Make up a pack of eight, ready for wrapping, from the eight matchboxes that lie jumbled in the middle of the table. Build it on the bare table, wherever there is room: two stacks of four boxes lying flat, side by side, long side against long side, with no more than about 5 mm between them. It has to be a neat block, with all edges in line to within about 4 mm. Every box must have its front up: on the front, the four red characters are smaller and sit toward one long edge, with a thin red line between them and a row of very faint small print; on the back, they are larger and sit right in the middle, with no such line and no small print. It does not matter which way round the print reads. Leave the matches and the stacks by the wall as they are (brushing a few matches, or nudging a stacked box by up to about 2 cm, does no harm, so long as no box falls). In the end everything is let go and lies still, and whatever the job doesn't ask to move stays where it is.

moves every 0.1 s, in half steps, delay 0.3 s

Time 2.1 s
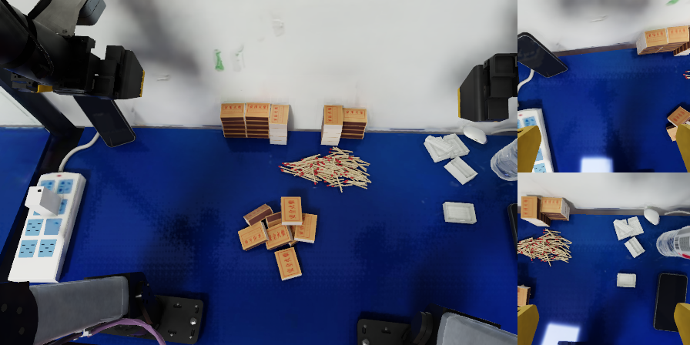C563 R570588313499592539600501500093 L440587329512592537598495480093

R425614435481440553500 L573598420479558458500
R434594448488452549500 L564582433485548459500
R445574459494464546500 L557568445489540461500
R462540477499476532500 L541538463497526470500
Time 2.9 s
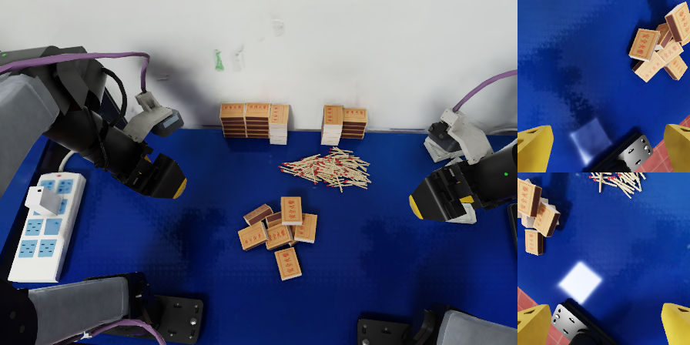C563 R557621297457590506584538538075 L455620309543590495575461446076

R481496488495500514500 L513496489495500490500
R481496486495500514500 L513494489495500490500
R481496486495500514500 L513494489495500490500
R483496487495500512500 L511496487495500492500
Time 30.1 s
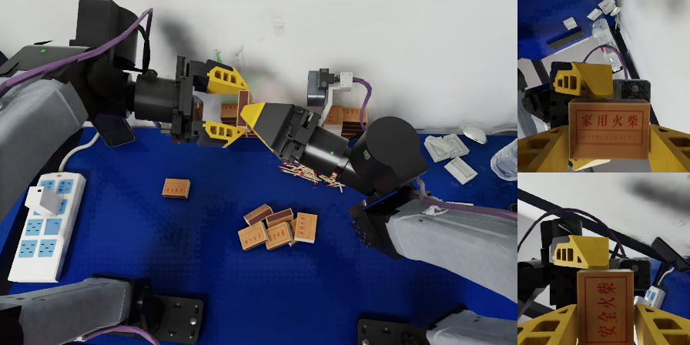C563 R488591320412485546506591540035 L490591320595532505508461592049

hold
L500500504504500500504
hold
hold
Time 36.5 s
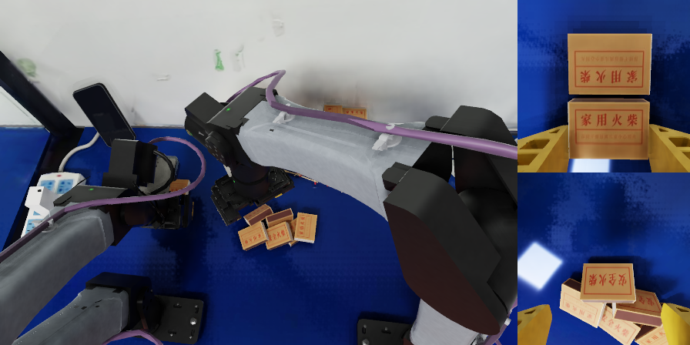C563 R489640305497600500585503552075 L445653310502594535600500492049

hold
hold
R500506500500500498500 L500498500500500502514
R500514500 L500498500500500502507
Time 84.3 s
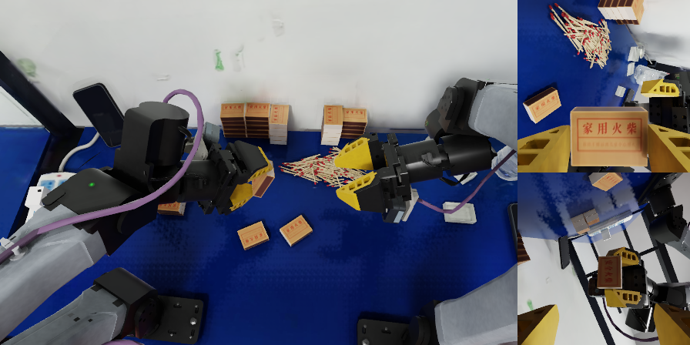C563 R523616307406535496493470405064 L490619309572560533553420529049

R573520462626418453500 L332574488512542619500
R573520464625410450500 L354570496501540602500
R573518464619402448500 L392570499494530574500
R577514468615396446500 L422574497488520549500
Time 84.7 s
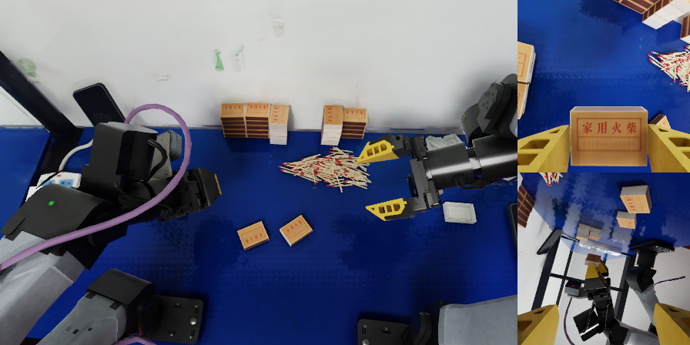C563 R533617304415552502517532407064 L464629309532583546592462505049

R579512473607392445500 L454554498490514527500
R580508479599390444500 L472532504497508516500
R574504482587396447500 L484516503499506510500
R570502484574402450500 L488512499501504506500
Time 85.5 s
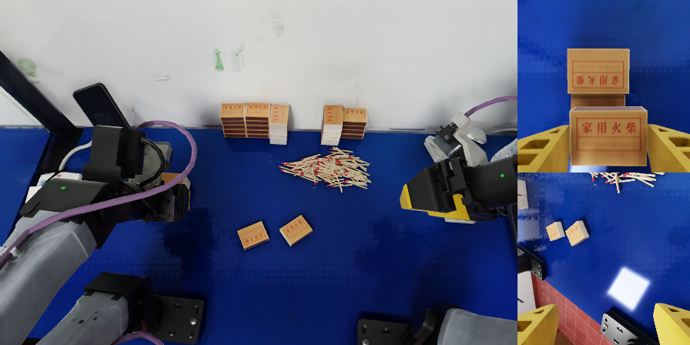C563 R552621295441580505580558513064 L447640311505591541600498492049

R522492504511484485500 L491510491
R518492504509490487500 L494504496
R518492506507494489500
R516490505507496491500
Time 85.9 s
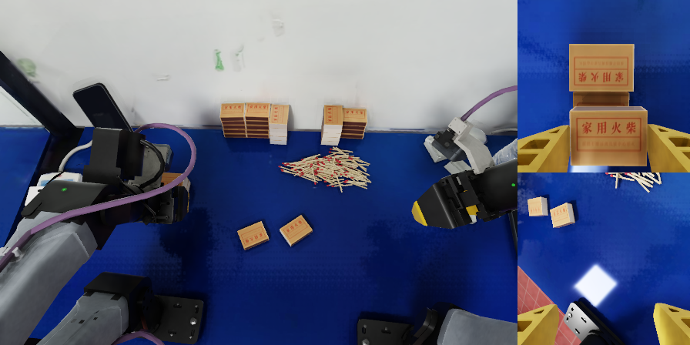C563 R556622294447584504579549536064 L446641310504592540600499491049

R514492505505496492500
R508496503
R504500500
hold
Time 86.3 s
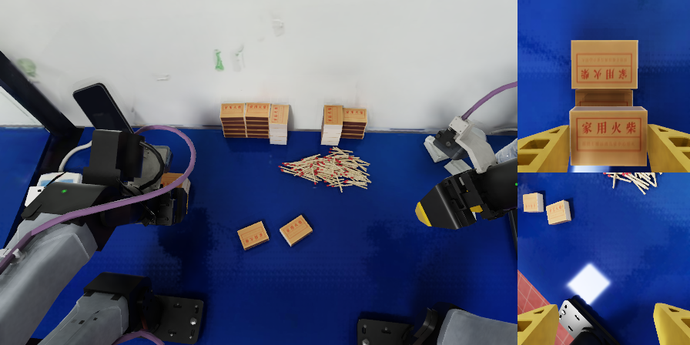C563 R557621295449586505580545540064 L446642310504592540600500491049

hold
hold
L500502504
L499504510
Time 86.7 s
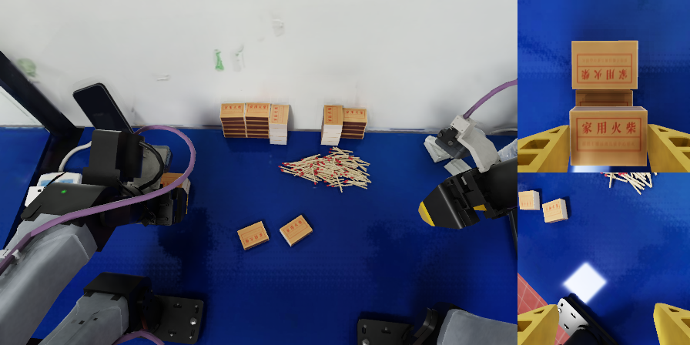C563 R558621295451587505580543541064 L446642310504592540600500491049

L499508516
L500514520498502502500
L500516518
L501514516498502502500
L501508512
L501504510
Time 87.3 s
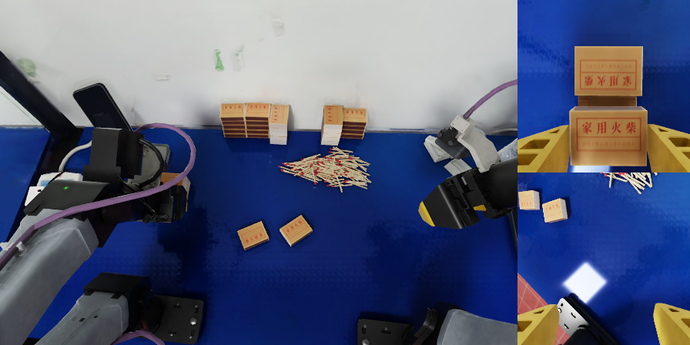C563 R558621295451587505580543541064 L445643311503592539600500492049

L501502506
L502502504
L502502502
L502502502
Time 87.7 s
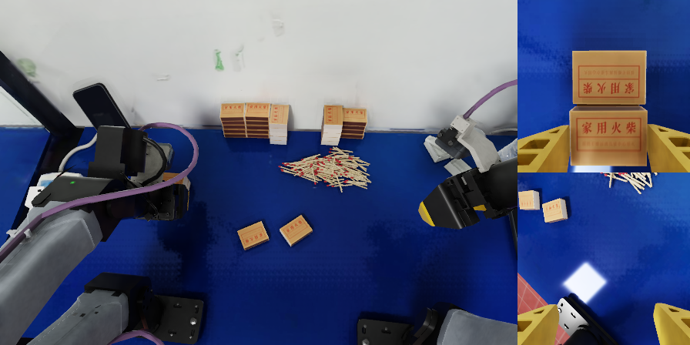C563 R558621295451587505580543541064 L445644312503592539600501491049

hold
hold
hold
hold
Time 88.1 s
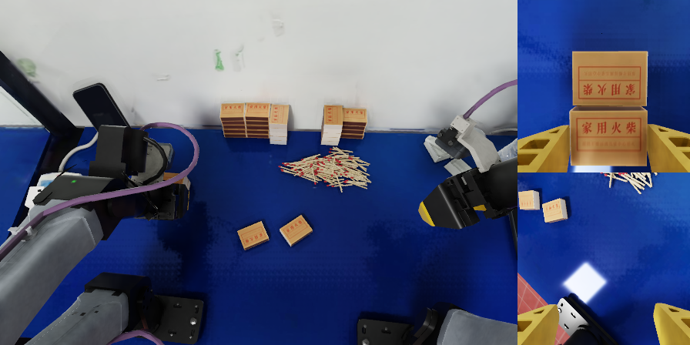C563 R558621295451587505580543541064 L445644312502592538600501491049

R512496499500512500500 L500498502500500500514
R526492496498524500500 L500498502500500500507
R545486496498536500500 L500498500498500500523
R555482495500544500500 L500498496498500500517
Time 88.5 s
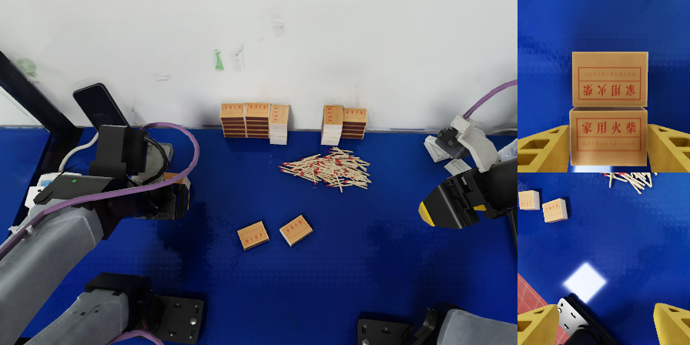C563 R558621295451587505580543541064 L445645312502592538600501491051

R543484496500534500500 L499486492498500500511
R524488496500522500500 L499472486496500500500
R506492499500510502500 L508454481494496497500
R500494500 L518440477495490494500
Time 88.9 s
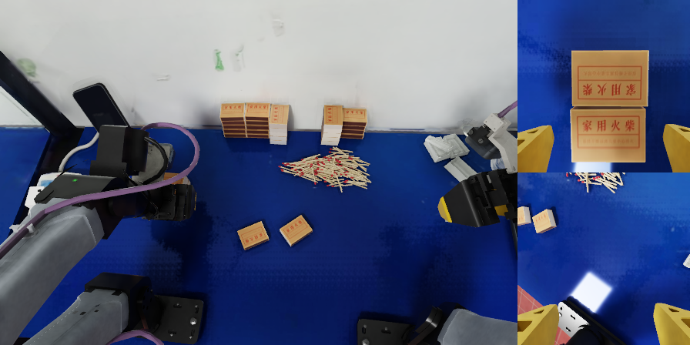C563 R565619294452587512586543528064 L445645312502593538600501491075

R498496500 L549448472493484487500
R498496502 L573462464488478481500
R498496502 L602482455480470478500
R498496502 L616492454476460478500
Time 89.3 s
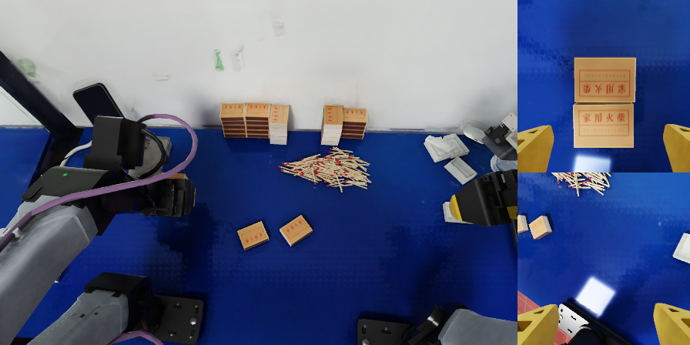C563 R568619294454587516588543521064 L447638312503592539600500492075

R498496502 L630500453474448480500
R496498502 L636502453473436484500
R498498502 L636502455477426486500
L636496459485418489500
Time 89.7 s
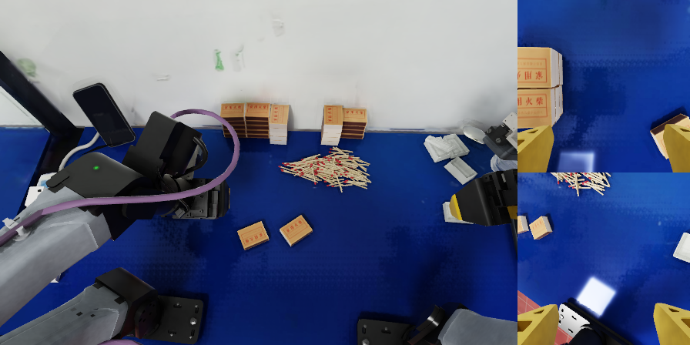C563 R568618294454587516588543520064 L464635308512593535599490492075

L621498464491414493500
L613502469494414496500
L584512479496424502500
L559522485497436508500
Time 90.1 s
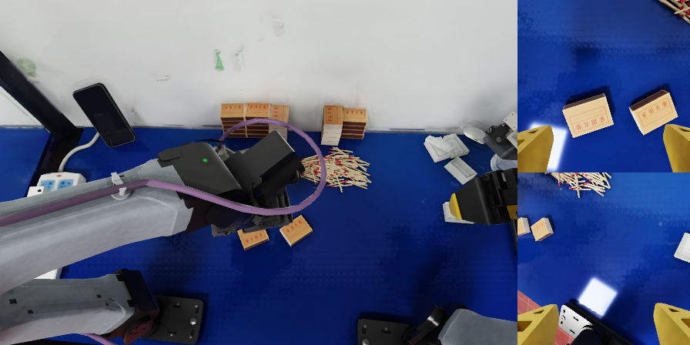C563 R568618294453587516588544519064 L493637299511597523597484517075

L519528492497454516500
L494530496496468520500
L476520496496480520500
L472512496498488518500
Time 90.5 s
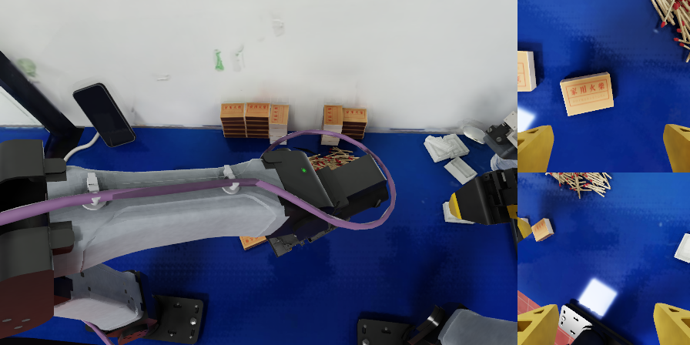C563 R568618294453587516588544519064 L512639296508597524587482545075

L472504496499492516500
L472502494499492514500
L472502494499494514500
L472502494499494516500
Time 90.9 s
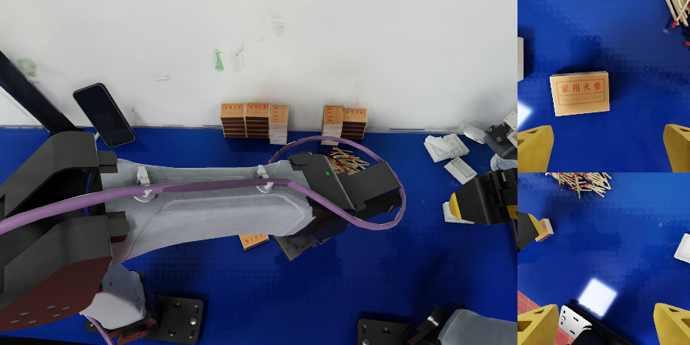C563 R568618294453587516588544519064 L513643296504597523584484552075

L472502494499494516500
L474502494499496514500
L481502492497498510500
L484502495497500508500
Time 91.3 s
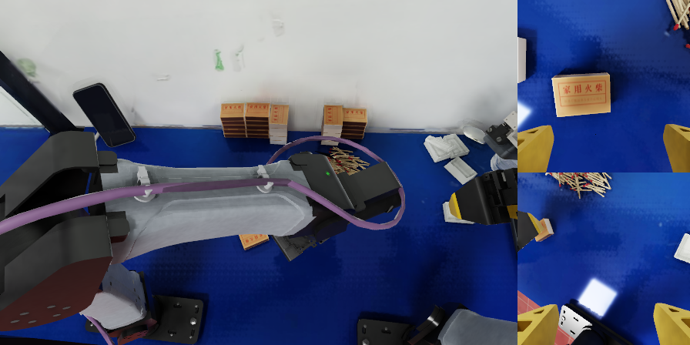C563 R568618294453587516588544519064 L512643296502597524583485553075

L492502495
L496500498
hold
hold
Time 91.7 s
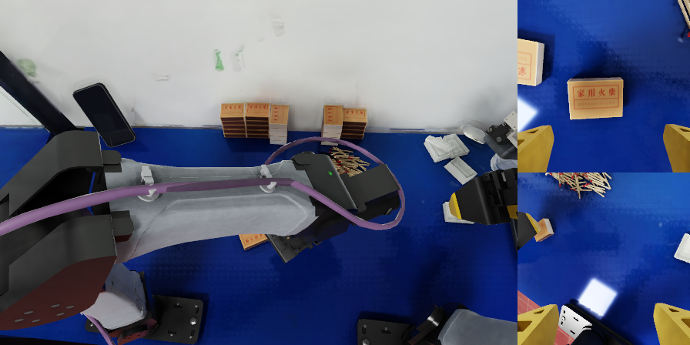C563 R568618294453587516588544519064 L510643296497597523583490555075

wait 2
L502506502
L500512504500500502500
L496524506497500506500
L493534509497500510500
L493538511497500510500
L495538514497500510500
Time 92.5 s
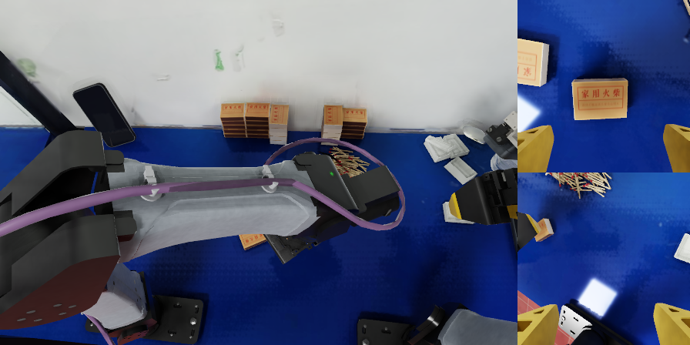C563 R568618294453587516588544519064 L509643295495597522583492555075

L497532516497500506500
L498530518498500504500
L502522518
L505520516500500500500
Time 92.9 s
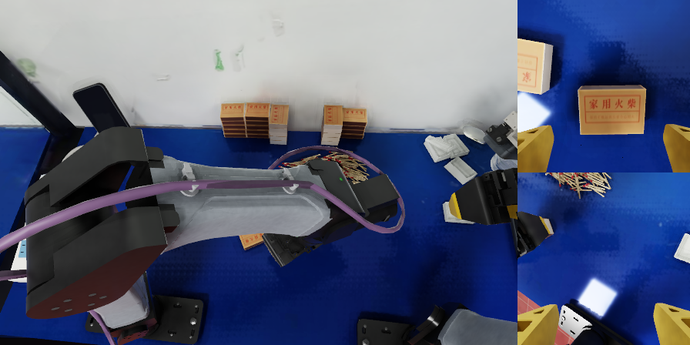C563 R568618294453587516588544519064 L508649295489597520584499555075

L505514514
L507508515
L507504515502502496480
L507504515503502494480
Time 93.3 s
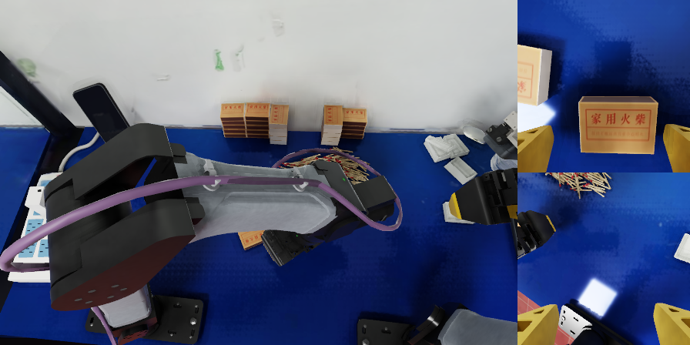C563 R568618294453587516588544519064 L506652295484597518583503556075

L505504514502502496475
L505504512502500496486
L499500510500500498493
L497498508500500500493
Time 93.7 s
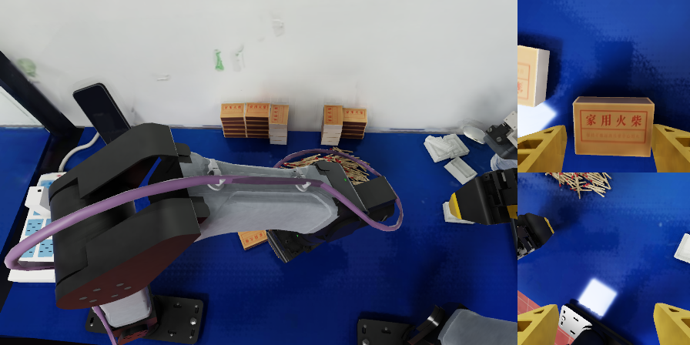C563 R568618294453587516588544519064 L507653296484597518583503555053

L496482506500500500493
L496464502500502500490
L486446505496516500504
L469428509494526499500
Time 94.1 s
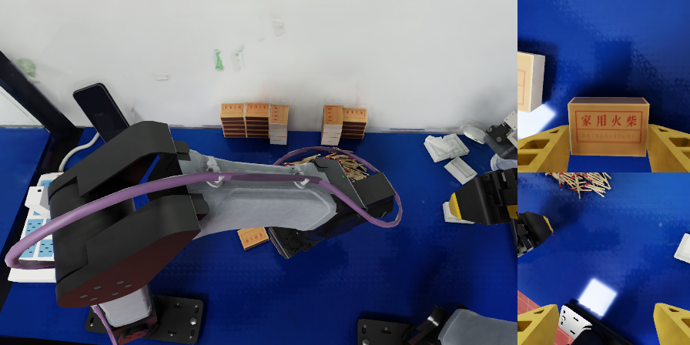C563 R568618294453587516588544519064 L507653297485597518583503555049

L430426518490542497500
L404430522486554497490
L366448521484566499490
L352464518482574500504
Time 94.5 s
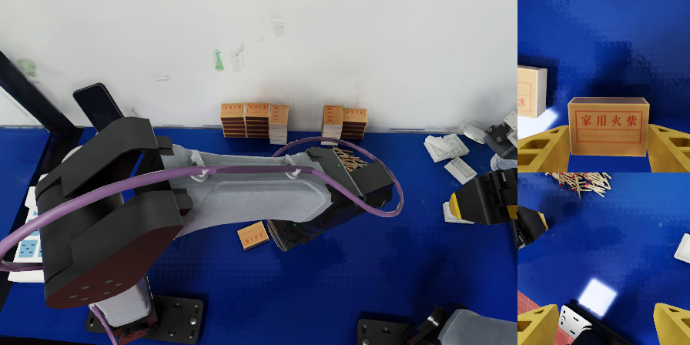C563 R568618294453587516588544519064 L506648300487597519587502550049

L348470519486574501500
L354468522490574497500
L364470523498570498500
L372474521502566498500
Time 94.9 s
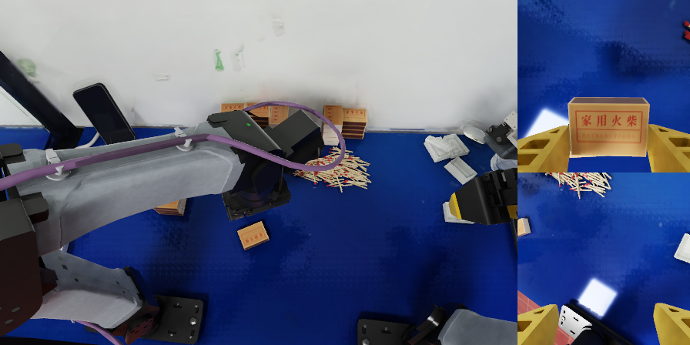C563 R568618294453587516588544519064 L485639309493598519596501529049

L394490521506558499500
L412504525508550499500
L444522519506540497490
L472528524509530493490
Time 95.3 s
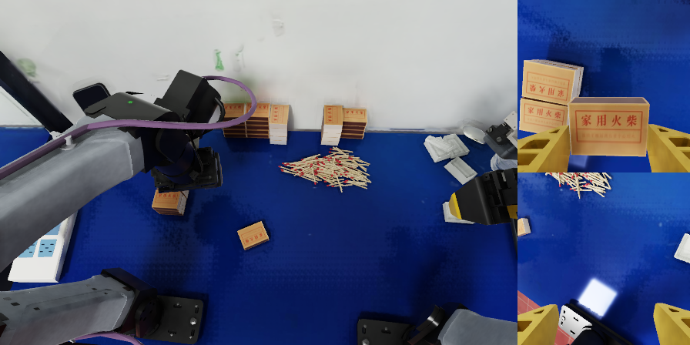C563 R568618294453587516588544519064 L458633317495597522600503509049

L498524520509522491504
L511522515507516489500
L519516510505512488500
L521512508505508488500
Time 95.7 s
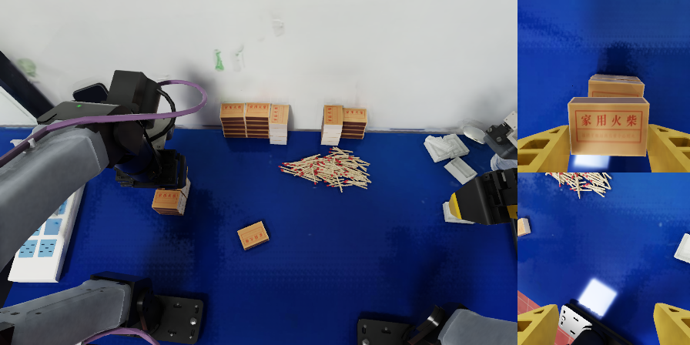C563 R568618294453587516588544519064 L445636319494597522600507497049

L522508506505506488500
L520508504503504488500
L520508502503504488490
L520506502503504488504
